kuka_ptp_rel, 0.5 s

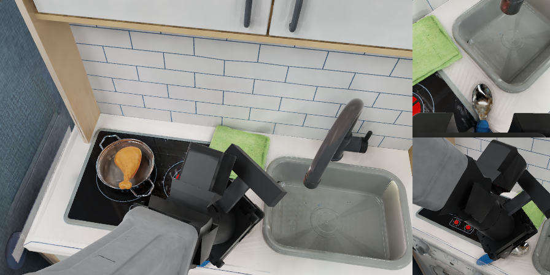R joints -13 92 41 -9 15 24, 305 -101 79, 41 -37 -83, -67 -75 0, 21. Camera 95 -108 679, 55 8 -83, 15 -99 0

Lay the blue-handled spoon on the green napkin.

PTP_REL {A1 0.36, A2 -4.23, A3 0.83, A4 1.46, A5 -0.50, A6 -1.52}
GRIP(0.0)
